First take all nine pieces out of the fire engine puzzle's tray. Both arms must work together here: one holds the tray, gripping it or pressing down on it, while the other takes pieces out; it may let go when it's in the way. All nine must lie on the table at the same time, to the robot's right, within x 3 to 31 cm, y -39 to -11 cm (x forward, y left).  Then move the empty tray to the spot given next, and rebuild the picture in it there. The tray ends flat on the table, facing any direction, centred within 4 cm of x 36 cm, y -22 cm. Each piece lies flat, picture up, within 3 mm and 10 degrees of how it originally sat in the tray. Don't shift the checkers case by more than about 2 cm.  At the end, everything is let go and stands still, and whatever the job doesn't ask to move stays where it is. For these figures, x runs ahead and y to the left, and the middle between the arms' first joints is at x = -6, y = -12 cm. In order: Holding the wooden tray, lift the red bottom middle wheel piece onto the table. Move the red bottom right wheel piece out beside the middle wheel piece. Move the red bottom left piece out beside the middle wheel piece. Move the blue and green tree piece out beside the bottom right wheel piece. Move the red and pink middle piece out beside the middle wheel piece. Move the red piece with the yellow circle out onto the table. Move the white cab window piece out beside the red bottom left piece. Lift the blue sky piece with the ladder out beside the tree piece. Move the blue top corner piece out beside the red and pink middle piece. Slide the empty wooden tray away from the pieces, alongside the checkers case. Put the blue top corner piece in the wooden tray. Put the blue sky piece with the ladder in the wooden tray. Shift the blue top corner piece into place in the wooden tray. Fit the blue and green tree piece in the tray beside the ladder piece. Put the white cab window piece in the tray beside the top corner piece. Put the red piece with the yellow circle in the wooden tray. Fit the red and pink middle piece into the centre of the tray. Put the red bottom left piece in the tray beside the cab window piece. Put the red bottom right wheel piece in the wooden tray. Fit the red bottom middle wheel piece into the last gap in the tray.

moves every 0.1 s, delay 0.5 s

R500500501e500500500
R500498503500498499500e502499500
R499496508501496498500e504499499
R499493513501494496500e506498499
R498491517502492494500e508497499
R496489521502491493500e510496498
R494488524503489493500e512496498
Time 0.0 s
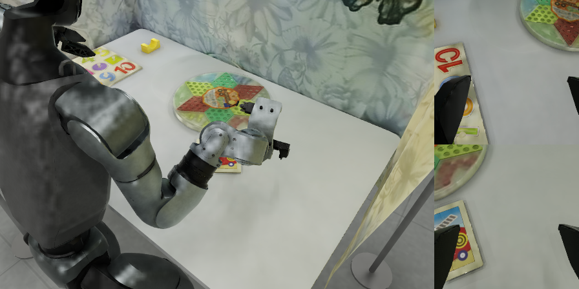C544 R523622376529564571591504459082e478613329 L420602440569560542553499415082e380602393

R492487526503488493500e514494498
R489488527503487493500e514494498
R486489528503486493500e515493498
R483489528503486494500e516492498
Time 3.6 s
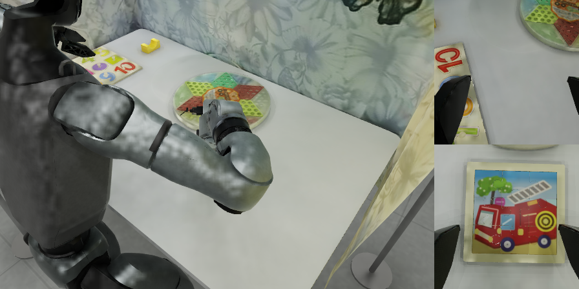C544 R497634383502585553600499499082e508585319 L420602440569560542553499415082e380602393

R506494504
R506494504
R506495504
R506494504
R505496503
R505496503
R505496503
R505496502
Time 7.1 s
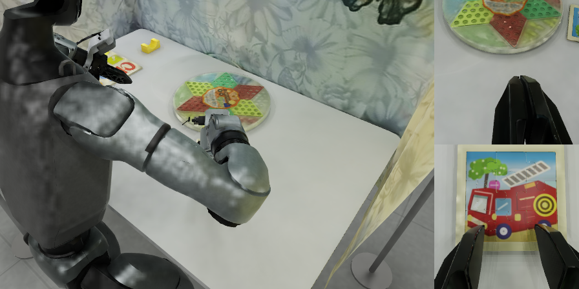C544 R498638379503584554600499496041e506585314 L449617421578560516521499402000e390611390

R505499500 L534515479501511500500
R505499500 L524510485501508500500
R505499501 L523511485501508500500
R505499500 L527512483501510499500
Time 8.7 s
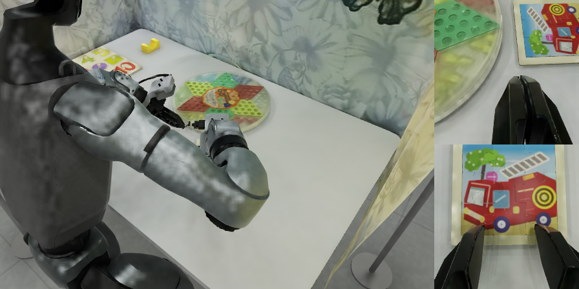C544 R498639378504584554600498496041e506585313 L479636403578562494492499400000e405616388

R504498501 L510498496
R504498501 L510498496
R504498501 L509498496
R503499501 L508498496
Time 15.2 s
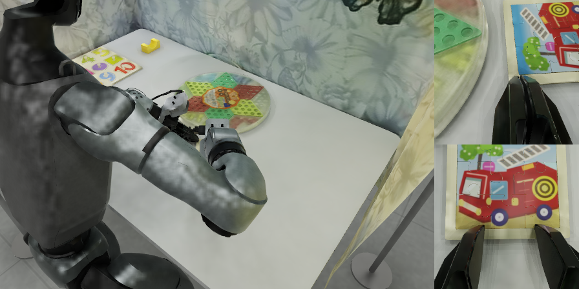C544 R499641376505583555600497495041e505586312 L487643399581559494491502400000e409618385

R501501497 L495507500
R501501497 L496506500
R501501498 L495507500
R501501497 L495507500
R501501497 L496506500
R501501498 L496507499
R501501498 L495507500
R501501497 L496506500
R501501497 L496507499
R501501497 L495507500
R501501497 L496506500
R501501498 L495507500
R501501497 L495507500
R501501497 L496506500
R501501498 L495507500
R501501497 L495507500
R501501497 L496506500
R501501498 L495507500
R501501497 L495507500
R501501497 L496506500
R501501498 L495507500
R501501498 L495507500
R501502498 L496506500
R502502499 L495507500
R502503500 L495507500
R502503501 L496506500
R501503499 L495507500
R500503498 L495507500
R500502498 L496506500
R500502498 L495507500
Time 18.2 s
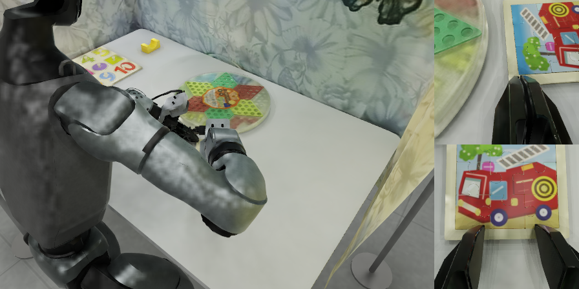C544 R499641376505583555600497495041e505586312 L487643399581559494491502400000e409618385

R500502497 L495507500
R500502497 L496506500
R500502497 L496507500
R500502497 L495507500
R500502497 L495506500
R500502498 L496507500
R500502497 L495507500
R500502497 L496506500
R500502498 L496507500
R500502498 L495507500
R500502497 L496506500
R500502497 L496507500
R500502498 L495507500
R500502498 L496506500
R500502497 L496506500
R500502498 L495507500
R500502498 L496506500
R500502497 L496506500
R500502497 L495507500
R500502498 L496506500
R500502498 L496506500
R500502497 L495507500
R500502497 L496506500
R499502495 L496506500
R499502493 L495507500
R498504492 L496506500
R499506492 L496506500
R500507493 L495507500
R500508494 L496506500
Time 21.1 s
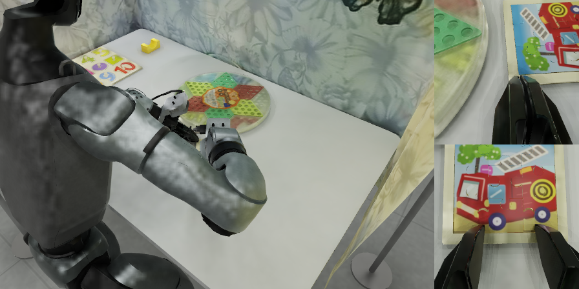C544 R499641377505583556600497495041e505586312 L487643399581559494491502400000e409618385

R500507495 L496506500
R500507495 L495507500
R499506495 L496506500
R498506495 L496506500
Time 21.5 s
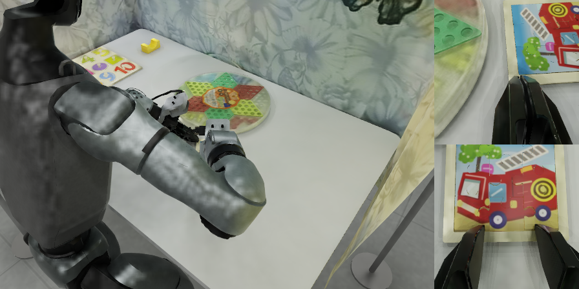C544 R499641377505582557600497495041e505586311 L487643399581559494491502400000e409618385

R498506495 L495507500
R499506495 L496506500
R499506495 L496506500
R498506495 L495507500
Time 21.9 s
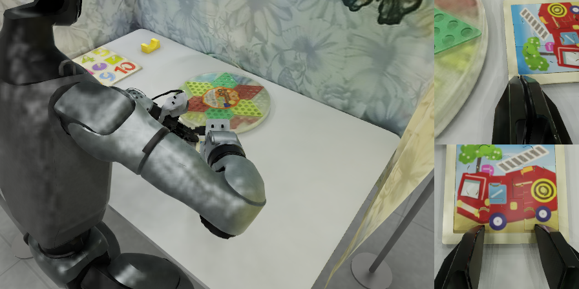C544 R499641377505582557600497496041e505586311 L487643399581559494491502400000e409618385

R498506495 L496506500
R498506495 L496506500
R498506495 L495507500
R498506495 L496506500
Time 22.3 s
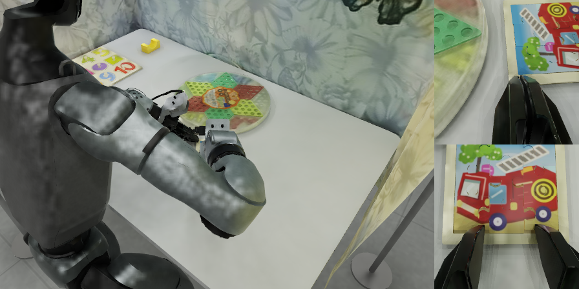C544 R499641377505582557600497496041e505586311 L487643399581559494491502400000e409618385

R498506493498500502500 L496506500
R498506492498500503500 L495507500
R498506492498500503483 L496506500
R499506492497501502483 L496506500
R499507493497501501490 L495507500
R500507492497501500500 L496506500
R500507492497501500500 L496506500
R500506493497501500500 L495507500
R500507492496501500506 L496506500
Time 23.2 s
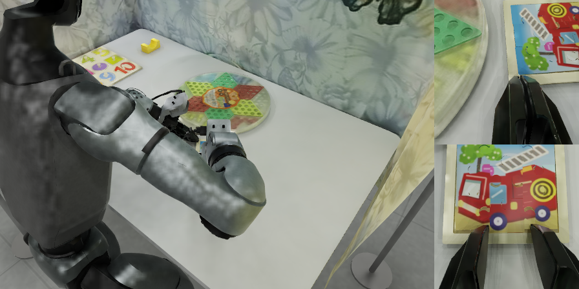C544 R499641377503581558600499496028e505586311 L487643399581559494491502400000e409618385

R501507492496501500500 L496506500
R501507492496501500500 L495507500
R500506492497501500500 L496506500
R500506493497500500500 L496506500
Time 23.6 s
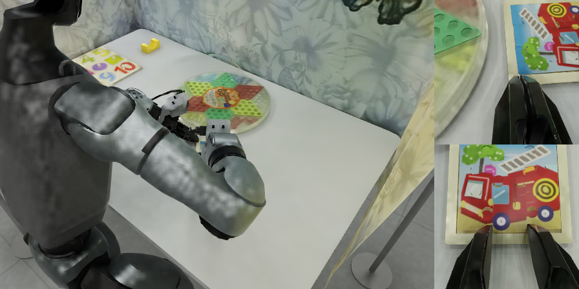C544 R499641377503581558600499496028e505586311 L487643399581559494491502400000e409618385

R500506493497500500500 L495507500
R501507492496500500500 L496506500
R501506492496501500500 L496506500
R500506492496501500500 L495507500
R500506493496500500500 L496506500
R501506492496501500500 L496506500
R501507492497501500500 L495507500
R501506493497501500500 L496506500
R501506493497501500500 L496506500
R500507492496501501500 L495507500
R500506492497501501500 L496506500
R500506492497500501500 L496506500
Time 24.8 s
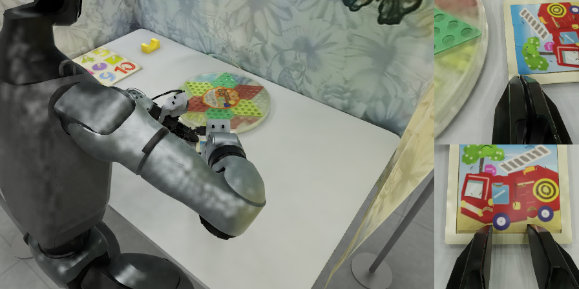C544 R499641377503581558600499496028e505586311 L487643399581559494491502400000e409618385

R500506493497500500500 L495507500
R500507492496501500500 L496506500
R501507492496501500500 L496506500
R500506492496501500500 L495507500
R500506492496500500500 L496506500
R500506492496500500500 L496506500
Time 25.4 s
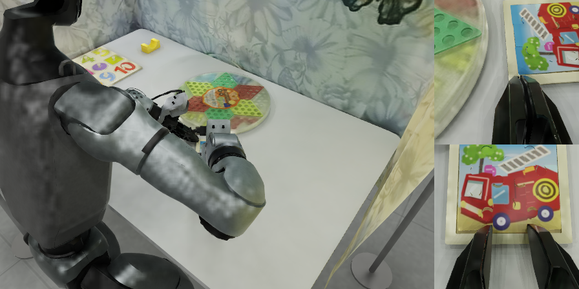C544 R499641377503581559600500496028e505586311 L487643399581559494491502400000e409618385

R501506492496501500500 L495507500
R501507492496501500500 L496506500
R501506492496501500500 L496506500
R501506492497501500500 L495507500
R502501498497501500500 L496506500
R504495503497501500500 L496506500
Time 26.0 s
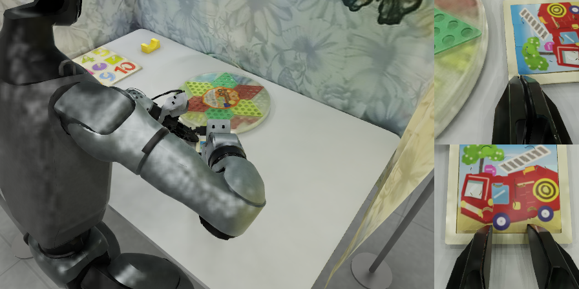C544 R499641377503581558600499496028e505586311 L487643399581559494491502400000e409618385

R504494504496501499500 L496506500
R503493504499501498500 L496506500
R502492503 L496506500
R501490502 L496506500
R500489497 L496506500
R499489492 L496506500
R499493482 L496506500
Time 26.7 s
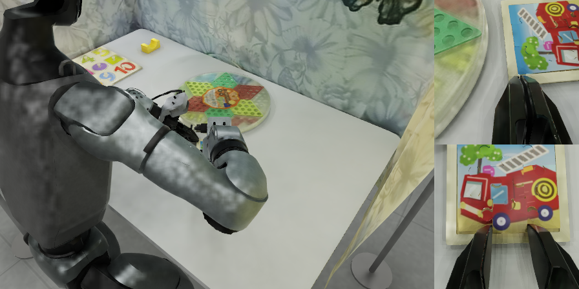C544 R499640378504583555600498496028e506585313 L487643399581559494491502400000e409618385

R498497478 L496506500
R497497479 L496506500
R499496486 L496506500
R499496493 L496506500
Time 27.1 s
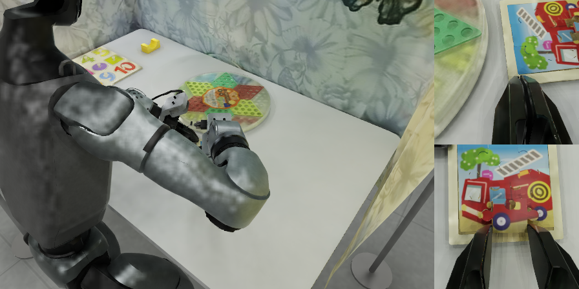C544 R500637376506584555600496496028e506583311 L487643399581559494491502400000e409618385

R500498495 L496506500
R500501494 L496506500
R501502492 L496506500
R501502493 L496506500
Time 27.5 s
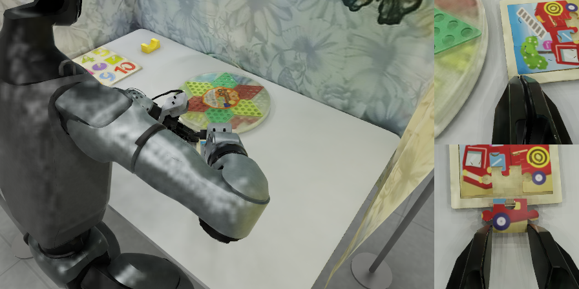C544 R499638367505584554600498494028e504578305 L487643399581559494491502400000e409618385

R501502492 L496506500
R500504494 L496506500
R501506496 L496506500
R500505497 L496506500
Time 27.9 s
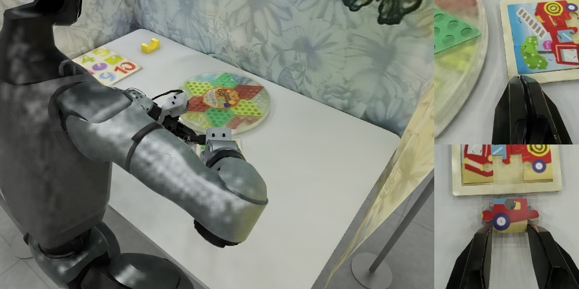C544 R499638365505583555600498495028e503576303 L487643399581559494491502400000e409618385

R499504497 L496506500
R499502497 L496506500
R499502497 L496506500
R499502498 L496505500
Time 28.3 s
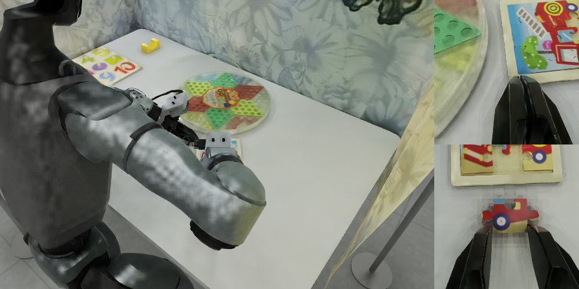C544 R500639363506583556600497495028e503575302 L487643399581559494491502400000e409618385

R499502498 L496505500
R499502498 L496506500
R499501498 L496506500
R499501498 L496505500
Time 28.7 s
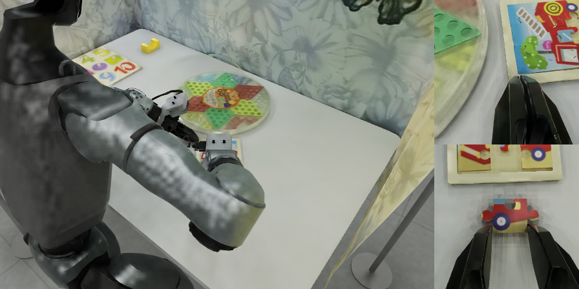C544 R500639363506583556600497495028e503576302 L487643399581559494491502400000e409618385

R499501498 L496505500
R499501498 L496506500
R499501498 L496506500
R499501498 L496505500
L496505500
L496506500
L496506500
R497503499499499500500 L496506500
R495505499498499501500 L495507500
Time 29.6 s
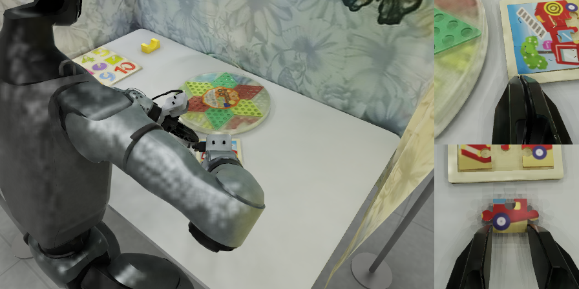C544 R499640363505583556600497495028e502576301 L487643399581559494491502400000e409618385

R496505500 L495507500
R498505501 L495507500
R500503500500500500514 L495507500
R500502500500500500511 L495507500
R500500501500500500505 L495507500
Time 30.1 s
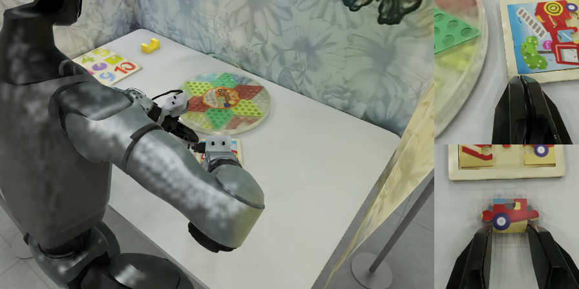C544 R499641362504583555600497496028e502576301 L487643399581559494491502400000e409618385

L495507499
L495507500
L495507500
R500496501 L495507500
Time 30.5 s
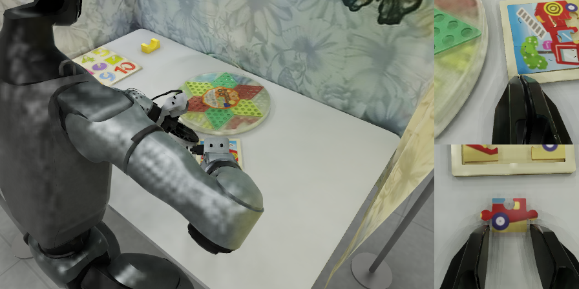C544 R498642362504584555600498496038e502577302 L487643399581559494491502400000e409618384

R500492501 L495507500
R500486509500500500522 L495507499
R500483518501501500522 L495507499
R500489528500500501511 L495507500
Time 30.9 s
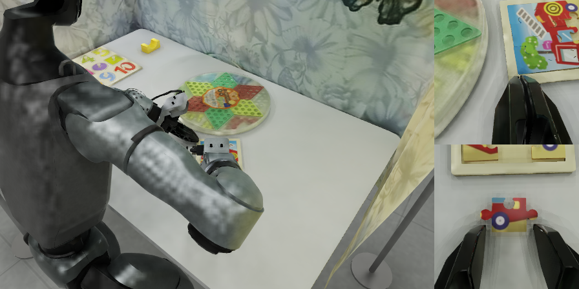C544 R498642362504584554600497496038e503577302 L487643399581559494491502400000e409618384

R499497533499499502500 L495507500
R501503523 L495507500
R502507516496500501500 L495507499
R502505517 L495507500
R502502520499499501500 L495507500
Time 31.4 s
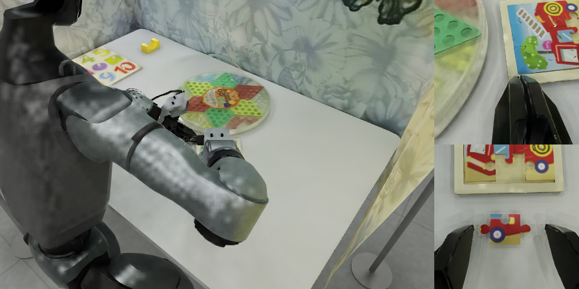C544 R498636369504583556600497497059e504578305 L487643399581559494491502400000e409618384

R502502515 L495507500
R502502510 L495507500
R501502509 L495507500
R501502509 L495507500
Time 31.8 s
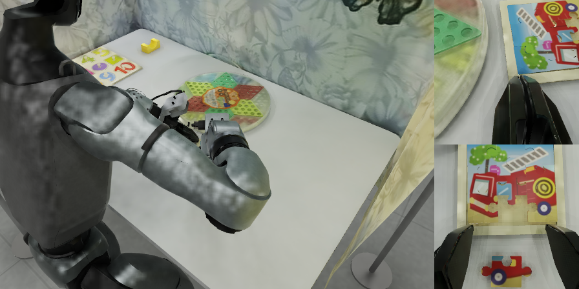C544 R498637379503583555600497499059e506584313 L487643399581559494491502400000e409618384

R501501510 L495507500
R502501509 L495507500
R502501508 L495507499
R502501509 L495507499
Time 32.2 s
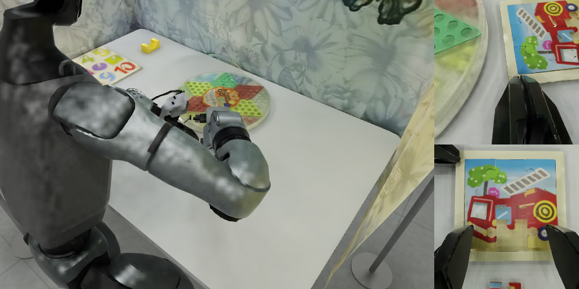C544 R499638382502584554600498499059e507586318 L487643399581559494491502400000e409618384

R502501509 L495507500
R502500508 L495507500
R502498505 L495507500
R501497504 L495507500
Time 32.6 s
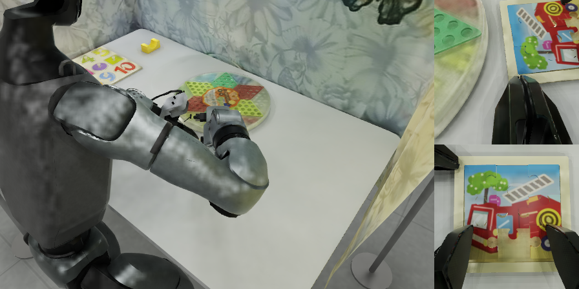C544 R498639385501584554600499499059e507588320 L487643399581559494491502400000e409618384

R501497504 L495507500
R501497504 L495507500
R501497504 L495507500
R501496504 L495507500
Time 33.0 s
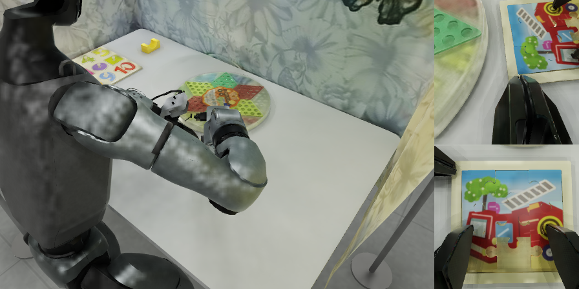C544 R499640386501585553600499499059e506589322 L487643399581559494491502400000e409618384

R501496504 L495507500
R501497503 L495507500
R501497503 L495507500
R501497503 L495507499
R501497503 L495507500
R501497503 L495507500
R501497503 L495507500
R501498502 L495507500
L495507500
L495507500
L495507500
R501501501 L495507500
R501503502 L495507500
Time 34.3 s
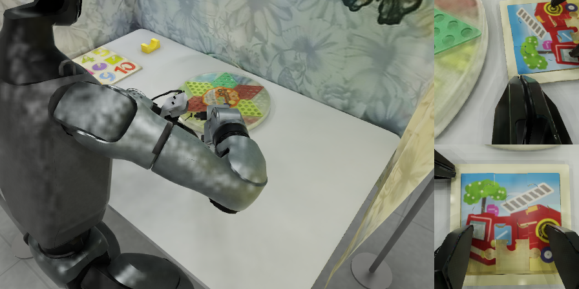C544 R499640387502584554600498499059e507589322 L487643399581559494491502400000e409618384

R501505499 L495507499
R500507496 L495507500
R499507493 L495507500
R500505491 L495507500
R500505489 L495507500
R500505488 L495507500
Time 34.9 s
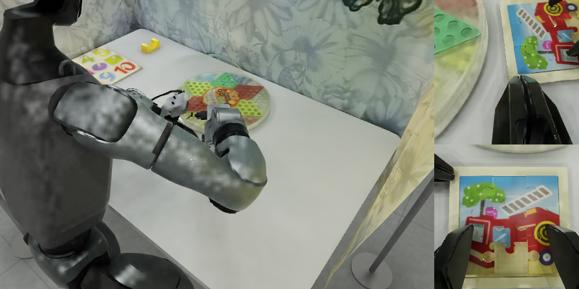C544 R499640387502584555600498499059e506589322 L487643399581559494491502400000e409618384

R499505489 L495507500
R499504489 L495507500
R499500492 L495507500
R500496495 L495507500
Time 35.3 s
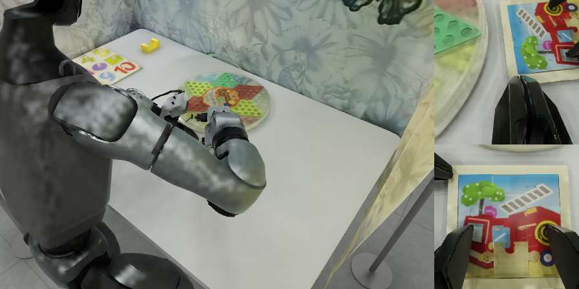C544 R499641386502583556600498499059e506589321 L487643399581559494491502400000e409618384

R505495493498500500485 L495507500
R509495492499500501485 L495507500
R511496492500500501492 L495507500
R508498494 L495507499
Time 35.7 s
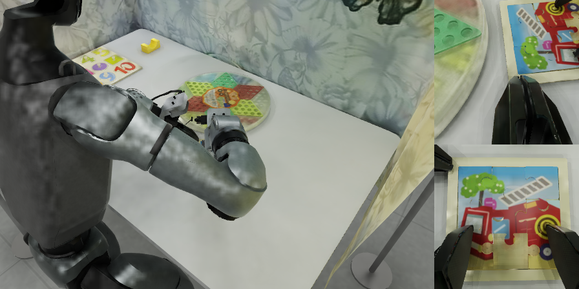C544 R499641385502583556600497500059e506588319 L487643399581559494491502400000e409618384

R509501494 L495507500
R509502494 L495507499
R509503493 L495507500
R509503493 L495507500
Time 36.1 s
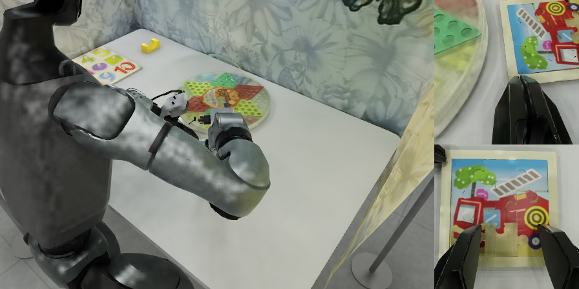C544 R502639383501584555600498500045e507586318 L487643399581559494491502400000e409618384

R509503493 L495507500
R507503495 L495507499
R504502496 L495507500
R502502496 L495507500
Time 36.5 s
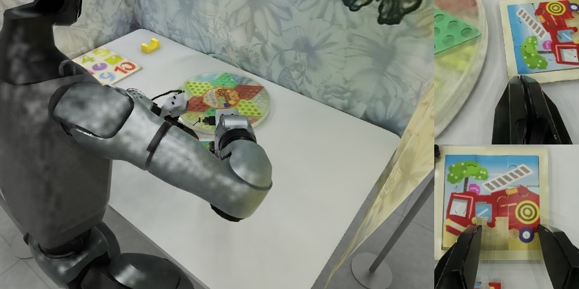C544 R504639381501583555600498500045e507584316 L487643399581559494491502400000e409618384

R501502496 L495507500
R502502497 L495507500
R502502497 L495507500
R502502497 L495507500
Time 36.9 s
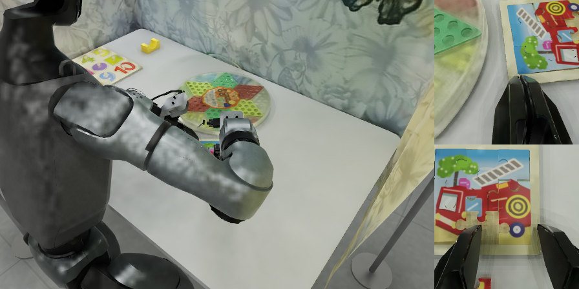C544 R506639380501583555600498500045e507584315 L487643399581559494491502400000e409618384

R502502497 L495507499
R502502497 L495507500
R502502497 L495507500
R501502497 L495507500
R501502497 L495507500
R501502497 L495507500
R501502497 L495507500
R501502497 L495507500
R501502497 L495507500
R501502497 L495507500
R501502497 L495507500
R501501498 L495507500
L495507500
L495507500
L495507500
R501503498 L495507500
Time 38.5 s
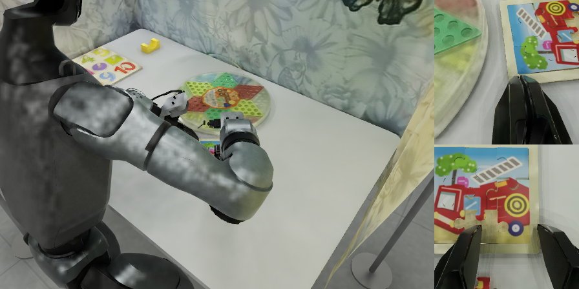C544 R506639380501584555600498500045e507584315 L487643399581559494491502400000e409618384

R501505498 L495507500
R500506497 L495507500
R498506496 L495507500
R497504497 L495507500
R497504497 L495507500
R495504497 L495507499
R493504497 L495507500
R491504497 L495507500
